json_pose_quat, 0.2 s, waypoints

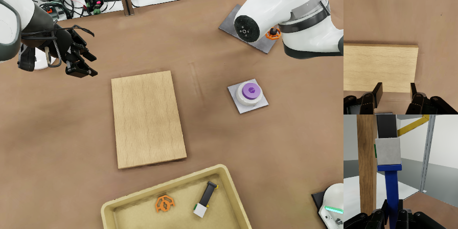R 686 -516 331, 63 -76 -12, -76 -64 12, 19. L 577 146 211, -1 -37 -93, 100 -3 0, 50. Camera 156 3 778, 35 -8 -93, -24 -97 0
{"right": {"position": [0.686, -0.516, 0.331], "rotation": [0.317, 0.696, -0.278, 0.581], "gripper": 0.019}, "left": {"position": [0.577, 0.146, 0.211], "rotation": [0.133, 0.706, 0.683, -0.135], "gripper": 0.050}}

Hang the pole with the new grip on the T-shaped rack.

{"right": {"position": [0.677, -0.507, 0.333], "rotation": [0.317, 0.695, -0.283, 0.581], "gripper": 0.048}, "left": {"rotation": [0.133, 0.706, 0.683, -0.136]}}
